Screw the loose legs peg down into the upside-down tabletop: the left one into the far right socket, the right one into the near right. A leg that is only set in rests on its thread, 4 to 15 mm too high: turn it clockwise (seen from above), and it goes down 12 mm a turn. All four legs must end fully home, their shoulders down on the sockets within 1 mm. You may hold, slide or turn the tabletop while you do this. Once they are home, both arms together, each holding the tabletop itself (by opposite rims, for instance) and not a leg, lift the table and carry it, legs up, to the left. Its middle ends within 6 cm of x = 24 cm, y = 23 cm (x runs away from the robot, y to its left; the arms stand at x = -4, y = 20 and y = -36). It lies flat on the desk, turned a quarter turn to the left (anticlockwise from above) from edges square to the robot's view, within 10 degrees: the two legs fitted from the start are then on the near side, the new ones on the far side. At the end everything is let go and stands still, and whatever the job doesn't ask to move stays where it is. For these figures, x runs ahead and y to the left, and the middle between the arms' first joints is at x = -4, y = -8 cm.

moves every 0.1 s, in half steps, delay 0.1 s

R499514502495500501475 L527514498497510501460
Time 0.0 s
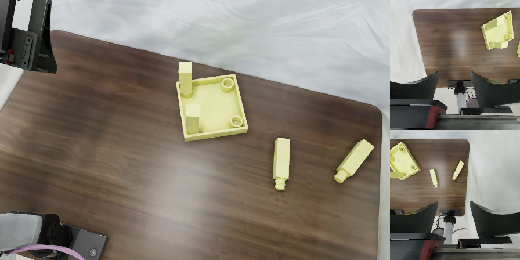C569 R587594273512588547596501473087 L433595318515589544596499470087

R495526504492498502475 L554528495495520504460
R494538506486498503486 L575536491492526505477
R495540509486496503500 L577536492494526506500
R496538511487498502500 L576538494494526506500
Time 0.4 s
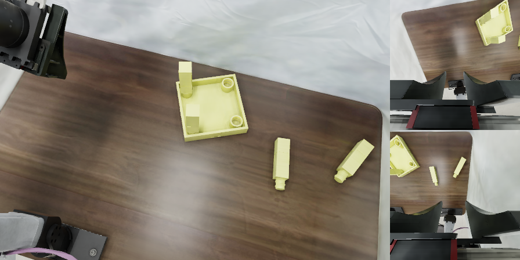C569 R586598273509590542597502474063 L443600316518590538591499459047

R496536511490498501500 L576540494494526506500
R496536511490496501500 L576542494493524508500
R497538510487498502500 L576542494493524508500
R496538511487498502500 L576542494493524508500
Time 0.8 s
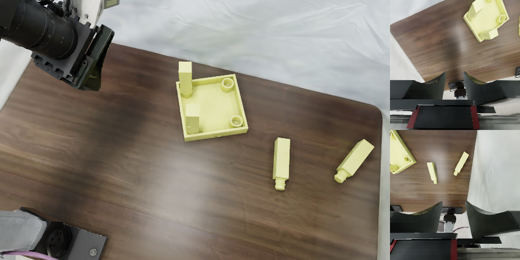C569 R585605274507593535597502476063 L456606315521592532583500444047

R496540511487496502500 L576542494493524508500
R496538511487496502500 L576542494496526507500
R494538510488496500500 L576542494496526507500
R496538511488498500500 L576542494495526509500
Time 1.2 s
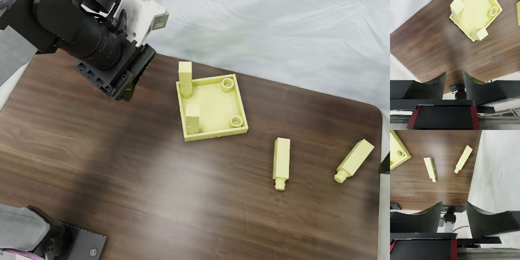C569 R584611275504596527597502477063 L469613313522594525573501431047

R495538509487498502500 L576542494497528510500
R497540510487498502500 L579538496498528508500
R496540511487498502500 L582530500501530505500
R494540510487496502500 L585524502504530505500
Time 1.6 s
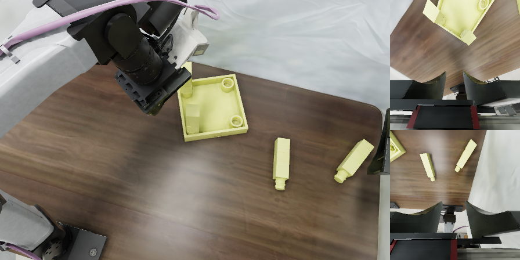C569 R583618275502598520598502478063 L481622311519597516562501421047

R494540510488496500500 L587522503504532505500
R494540510488496500500 L587524503504532505500
R495540509487498502500 L586526505504532505500
R497540510487498502500 L585528502504532505500
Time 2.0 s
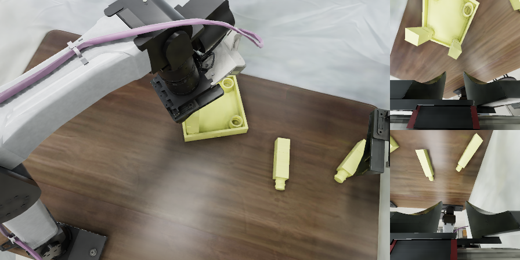C569 R582624276500599512598502480062 L494629309517598512548502412047

R496540511486498501500 L583526501504532505500
R494540510486496501500 L583528498503534507500
R494540510488496500500 L583528498503534507500
R496528507491498499500 L560516501503524502500
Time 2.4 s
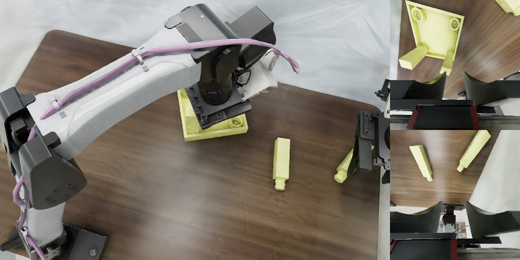C569 R582631277498600504598502482062 L507635308514599508533503406047

R496528507491498499500 L545522503501522505500
R496530507491498499500 L535524507499520509500
R496532507490498501500 L537532508499520509500
R496530507490498501500 L535534504498520508500
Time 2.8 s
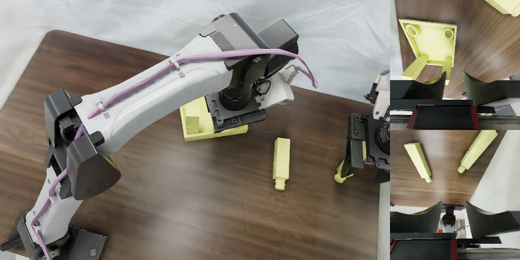C569 R581635278498600499598502482062 L514640308509599505523503403047

R499520506 L526518504500514504500
R498516508 L512508507501510503500
R499514506497498498500 L504504509499506502500
R497514505 L499508509498506503500
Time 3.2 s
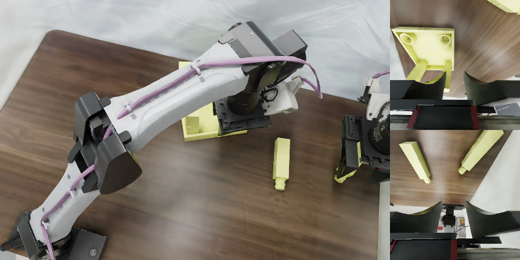C569 R581638278497600495598502483062 L516644309504600502517502401047

R497516505 L498512511
R497514505496498500500 L497514510498504503500
R497514505 L490514508497502505500
R497514505 L489516510496502507500
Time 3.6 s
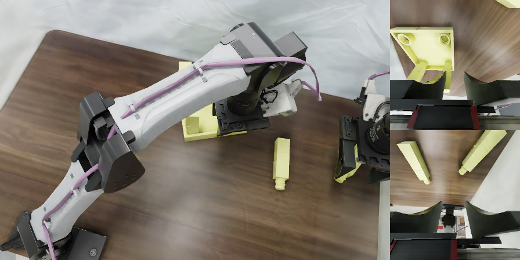C569 R580640278497600493599502483062 L515646309502600501515501401047

R497508505 L494514510
R500506504 L498508511
R500506504 L504500512
R500506504 L504496512
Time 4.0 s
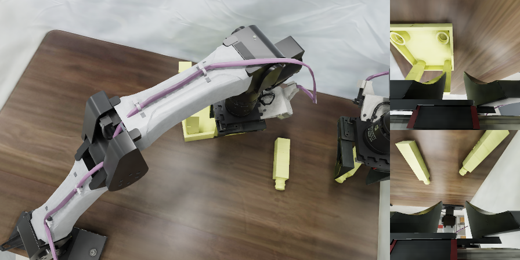C569 R580641279496600492599502483062 L514648308498600499515499401047

R500506504 L504496512
R498504503 L503498511
L502500508
L501502505
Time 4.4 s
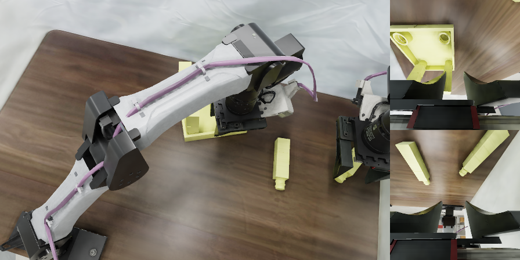C569 R580641279497600492599502484062 L514647309500600499514500401047

hold
hold
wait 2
L497526501500500500494
L493552500500500500494
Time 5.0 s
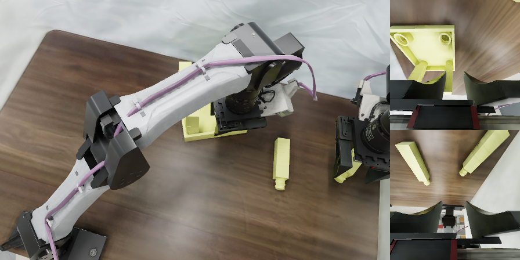C569 R580641279497600492599502484062 L515648310500600500514500401046

L482570494
L477556491
L485534494
L491522495
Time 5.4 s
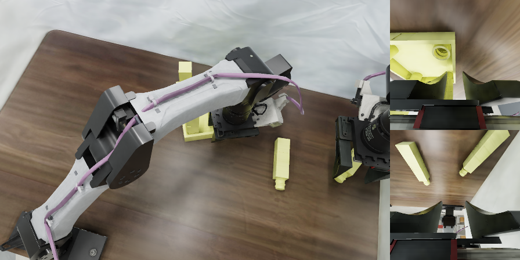C569 R580641279497600492599502484062 L513664310497600498514498401042

L495508497
L495502497
L495498497504500498483
L495498497503500499483
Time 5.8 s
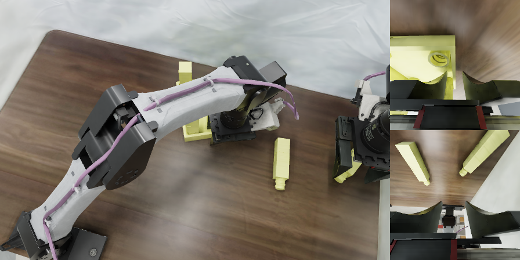C569 R580641279497600492599502484062 L513668310498600499514500401038

L495498492498500499491
L496496484
L496496484
L496496484
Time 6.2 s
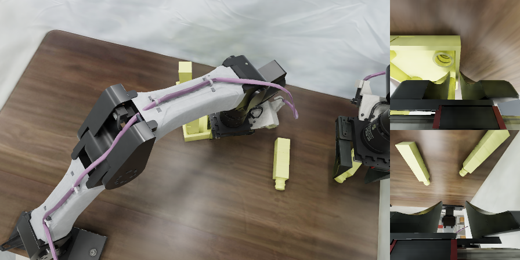C569 R580641279497600492599502484062 L513668312498600502514502401025

L498496485
L500496488
L500498488497500498475
L502498489497500498475
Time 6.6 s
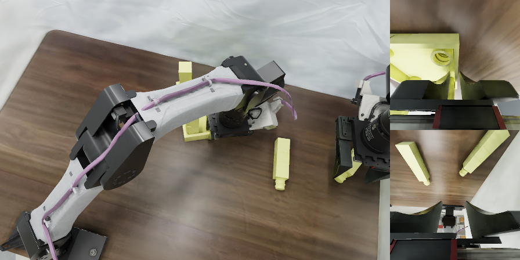C569 R580641279497600492599502484062 L512668311498600501514501401018

L504498493498500499491
L504498498499500497495
L503498499499498497495
L501498498501498498495
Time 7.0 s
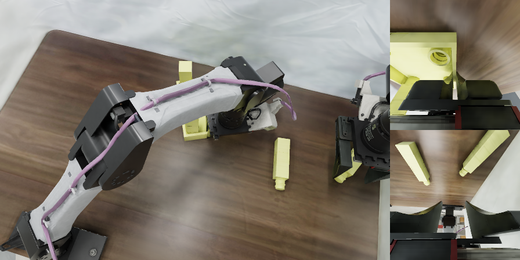C569 R580641279497600492599502484062 L512668310498600500514500401006

L495496481501484498495
L489496463500470500495
R482506510 L483496450500458500495
R463512520 L483494443500452500495
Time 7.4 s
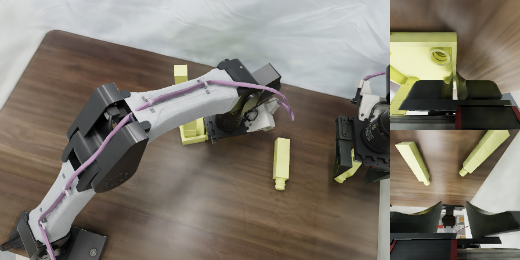C569 R580642279497600492599502484062 L510668308499600499521500402006

R447518527 L480492439501450503495
R442520526 L480492439501448503495
R444518527 L482492440502446501495
R444518527497506501500 L483490443503446499495
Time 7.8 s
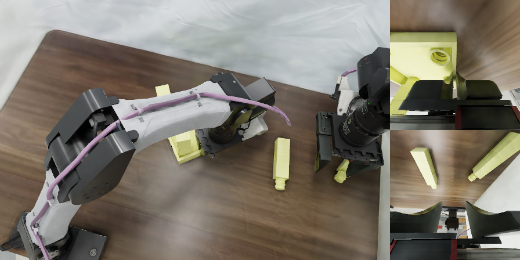C569 R572645283498600492599501487062 L506668298498600499542500409006

R444516532500506500500 L483488443503444499495
R447514534502506501500 L485488447503448499495
R462506524503506499500 L494488464503460499495
R469504521502506501500 L498486476503468499495
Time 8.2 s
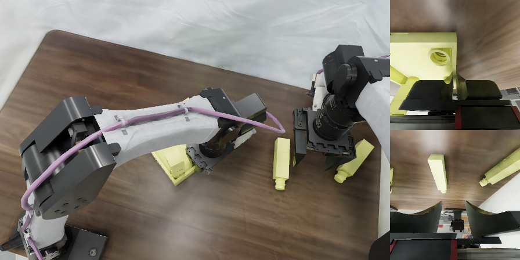C569 R563648287499599490599500487062 L502668289498600498562499422006

R472502520502506501500 L501488487505474499495
R473504521 L498488487505478499495
R475504518 L499488490505484499495
R482500515 L501486494507488500495
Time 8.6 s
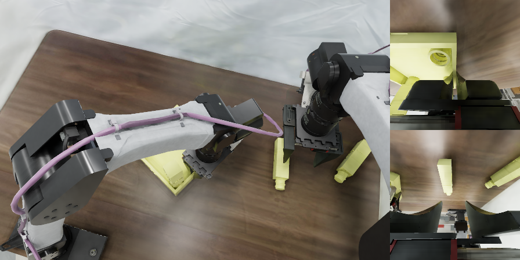C569 R558650290499599489599499486062 L501668285498600497571499430006

R483500513 L504486498507490500495
R483500513 L503488499507492500495
R482500515 L502488501507492500495
R481500517 L502488501508492498495
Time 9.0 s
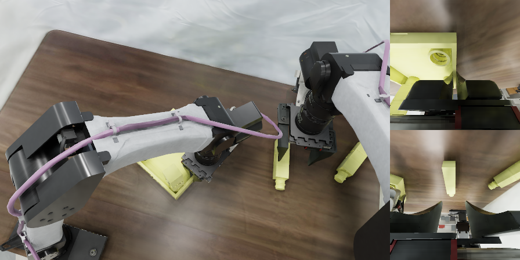C569 R556651291500599489599499485062 L501668283498600496574499433006

R485500514 L503488502508494498495
R489498510 L501486503507496500495
R493496508 L504486505507498500495
R495496509 L503488507507498500495
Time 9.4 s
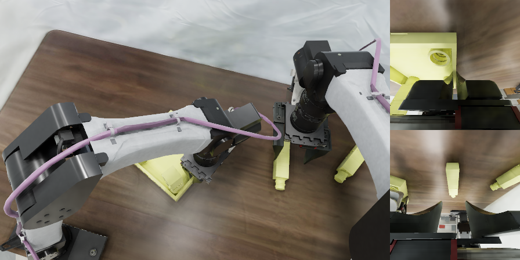C569 R554651292500599489599499485062 L501668283498600496576499435006

R493496508 L505486508508498498495
R495496509 L505488508508498498495
R495498504 L503488507507500500495
R496498502 L502490508
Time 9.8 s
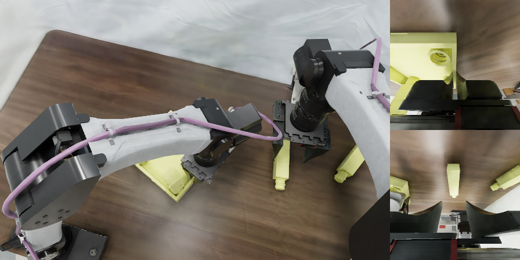C569 R554651293499600490599499484062 L501667282499600497576499435006

L501494510
L501496510
L502496508
L503496507
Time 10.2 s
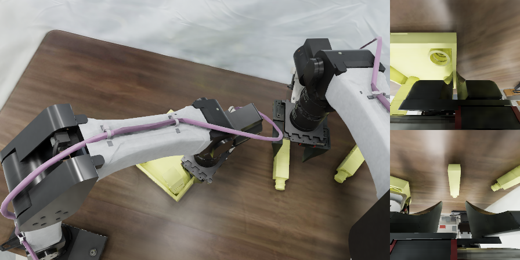C569 R553651293498600491599500484062 L501667283499600498576500435006

L504496505
L505496503
L505496503
L505496503
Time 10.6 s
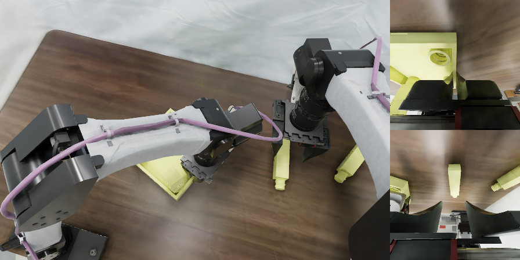C569 R553651293498600491599500484062 L501667283498600499576501435006

L503496502
hold
hold
hold
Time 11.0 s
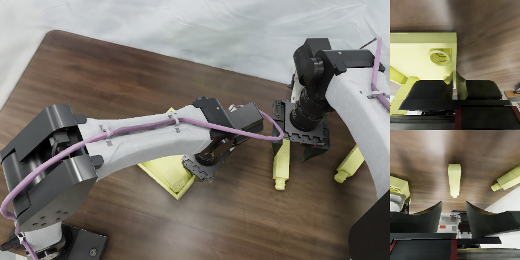C569 R553651293498600491599500484062 L502666284499600500576500435006

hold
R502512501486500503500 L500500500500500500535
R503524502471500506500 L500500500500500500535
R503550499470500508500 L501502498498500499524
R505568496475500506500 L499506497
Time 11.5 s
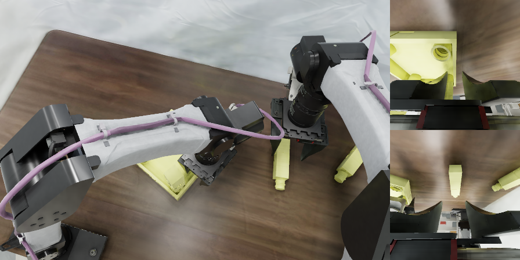C569 R553653294497598482599500484062 L502665284500600501576501435039

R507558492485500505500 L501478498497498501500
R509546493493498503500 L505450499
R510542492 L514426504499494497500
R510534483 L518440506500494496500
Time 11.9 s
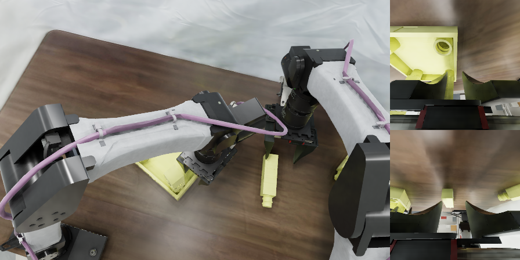C569 R552662295496597476599500484062 L501660284497600499576502435040

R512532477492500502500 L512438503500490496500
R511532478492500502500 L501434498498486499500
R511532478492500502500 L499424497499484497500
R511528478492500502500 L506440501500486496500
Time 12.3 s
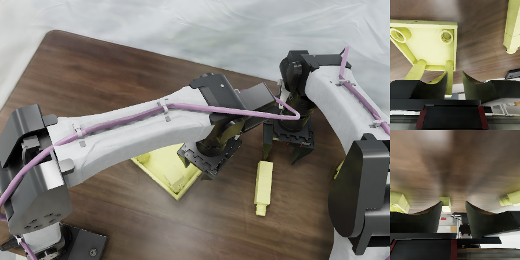C569 R552665295496597477599501484062 L502648284497600499578502438040

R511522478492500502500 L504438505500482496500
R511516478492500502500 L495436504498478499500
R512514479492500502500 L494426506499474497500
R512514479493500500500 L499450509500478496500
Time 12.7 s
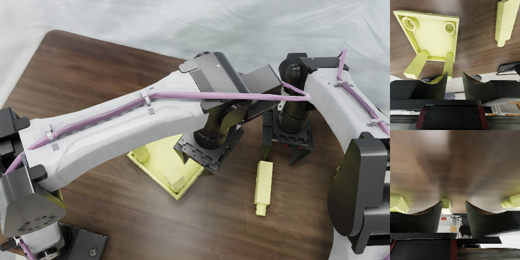C569 R552667294495597476599501484062 L501636283497600499582502443040

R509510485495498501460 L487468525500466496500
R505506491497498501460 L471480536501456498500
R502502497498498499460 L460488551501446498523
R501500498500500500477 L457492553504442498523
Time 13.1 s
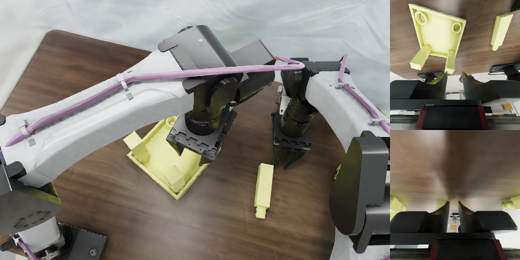C569 R553668292495596474599501484017 L499629287500600501590500457045

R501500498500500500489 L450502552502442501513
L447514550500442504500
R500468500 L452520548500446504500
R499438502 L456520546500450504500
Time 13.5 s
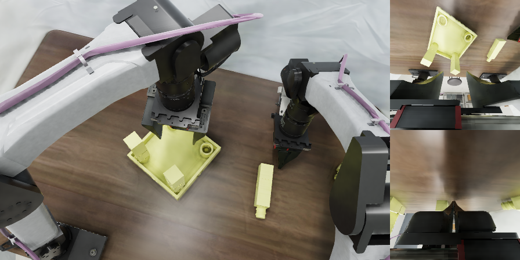C569 R553668292495596473599501484000 L492626296502600504599499485062

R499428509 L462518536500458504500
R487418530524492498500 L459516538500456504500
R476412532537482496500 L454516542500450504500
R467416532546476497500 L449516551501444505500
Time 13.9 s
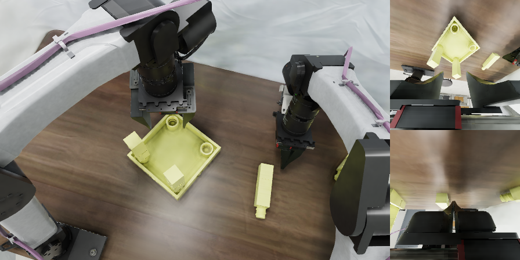C569 R553662291495596471599501485000 L486626303501600505600499507062

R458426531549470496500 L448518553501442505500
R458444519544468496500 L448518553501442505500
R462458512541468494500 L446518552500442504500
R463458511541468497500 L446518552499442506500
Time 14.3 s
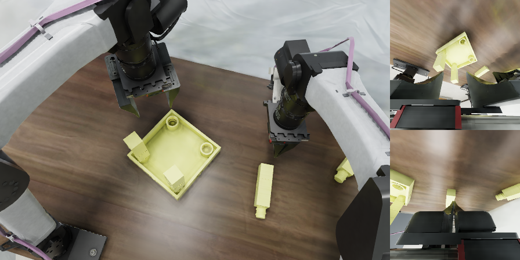C569 R546655296497600494600503499000 L479626312498600508594499535062

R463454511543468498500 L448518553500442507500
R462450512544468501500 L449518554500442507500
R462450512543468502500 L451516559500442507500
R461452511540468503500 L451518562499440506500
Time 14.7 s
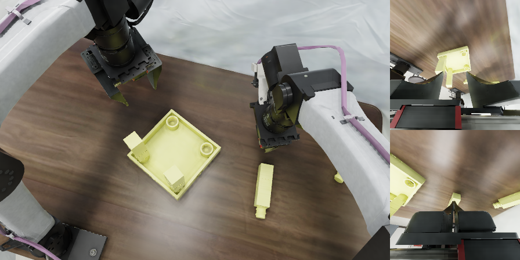C569 R540652298495599516599503516000 L471626320495599510580498560062

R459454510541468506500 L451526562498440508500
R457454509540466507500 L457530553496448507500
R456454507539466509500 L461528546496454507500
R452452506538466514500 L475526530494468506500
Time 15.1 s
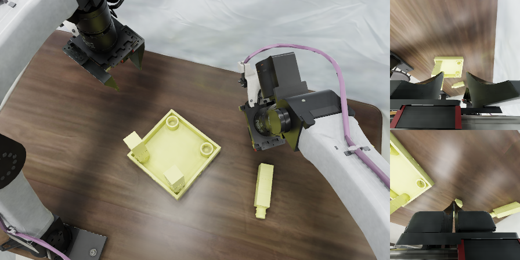C569 R535649301488593535595500531000 L464625328492599510561497579062

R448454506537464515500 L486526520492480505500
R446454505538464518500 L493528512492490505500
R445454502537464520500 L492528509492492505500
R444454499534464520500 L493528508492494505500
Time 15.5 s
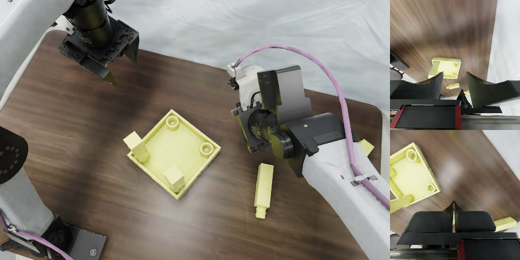C569 R529645305475583550589499546000 L462625330490599510554497584062

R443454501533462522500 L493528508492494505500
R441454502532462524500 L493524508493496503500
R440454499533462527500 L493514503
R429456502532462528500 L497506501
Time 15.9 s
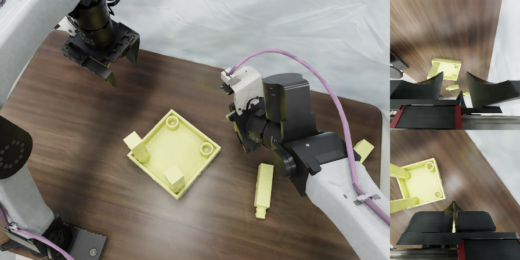C569 R522642307457569558580499560000 L462628331489599507552500585062

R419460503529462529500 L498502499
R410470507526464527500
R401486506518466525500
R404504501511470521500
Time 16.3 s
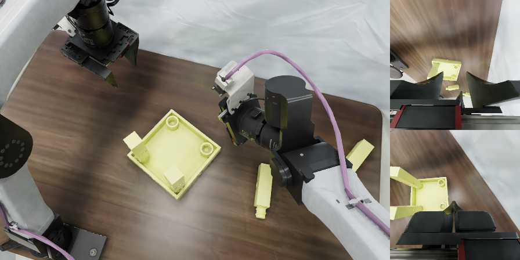C569 R511637312439549562570497572000 L461628331488599506552500586062

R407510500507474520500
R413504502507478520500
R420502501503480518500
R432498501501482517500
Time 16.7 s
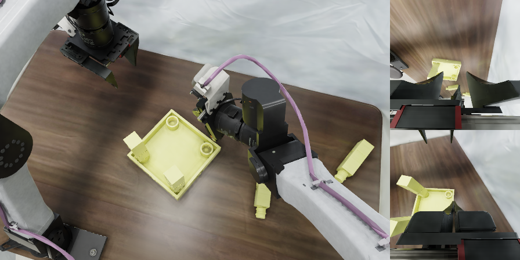C569 R498639315427539557560496580000 L461628331488599506552500586062

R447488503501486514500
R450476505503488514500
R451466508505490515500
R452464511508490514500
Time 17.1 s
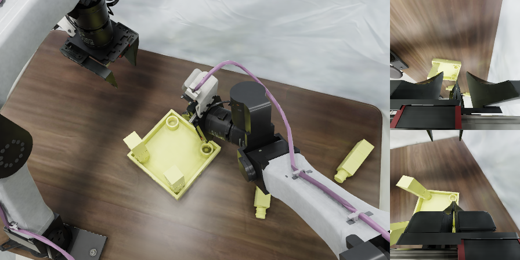C569 R493643315423536552556499583000 L461628331488599506552501586062

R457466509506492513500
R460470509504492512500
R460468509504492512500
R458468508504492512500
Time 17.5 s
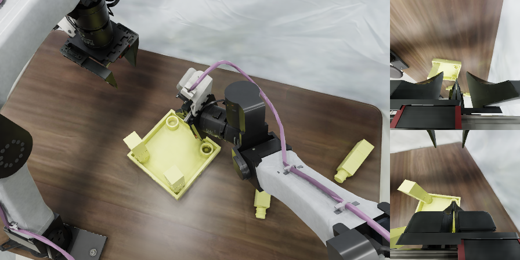C569 R489643316420532551554499584000 L461628331488599506552501586062

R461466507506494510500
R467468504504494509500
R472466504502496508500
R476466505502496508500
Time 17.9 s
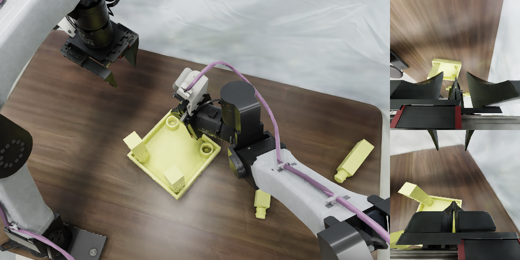C569 R487644317419530550552499585000 L461628331488599506552501586062

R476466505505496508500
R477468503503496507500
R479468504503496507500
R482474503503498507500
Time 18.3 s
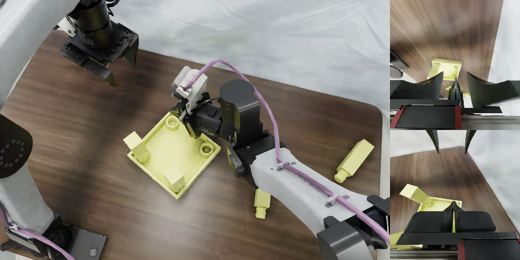C569 R486642317418529550552499586000 L461628331488599506552501586062

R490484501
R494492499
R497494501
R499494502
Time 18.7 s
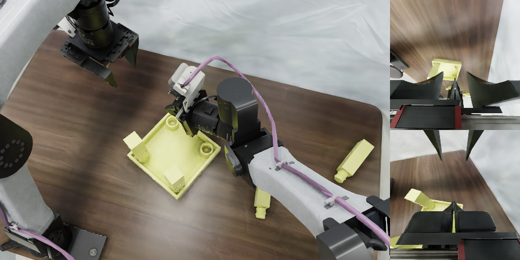C569 R484640317417527549551500586000 L461628331488599506552501586062

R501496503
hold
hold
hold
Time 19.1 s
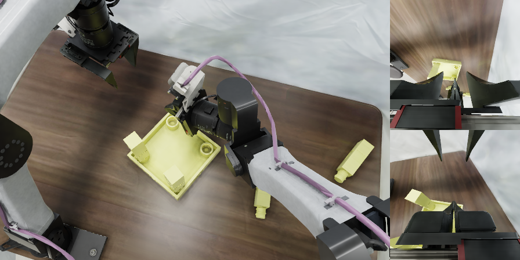C569 R484640317417527549551500586000 L461628331488599506552501586062

hold
R518502490494510490540
R536508479486522480540
R550502471485530475540
R559486472490536473523
R565494469487538471516
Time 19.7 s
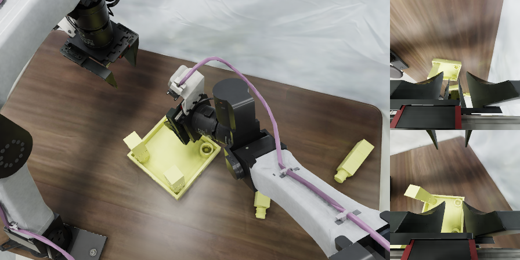C569 R488642314425540552558504581052 L461628331488599506552501586062

R569512467482540468505
R572518466479540469500
R570514469480540472500
R567504473480542474500
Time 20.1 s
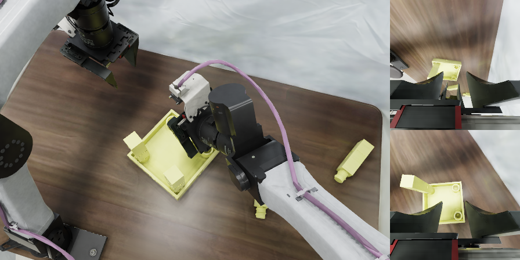C569 R497644307442559556571502570062 L461628331488599506552501586062

R565494476481542477500
R563486480483542481500
R561482480484542484500
R560482478481542484500
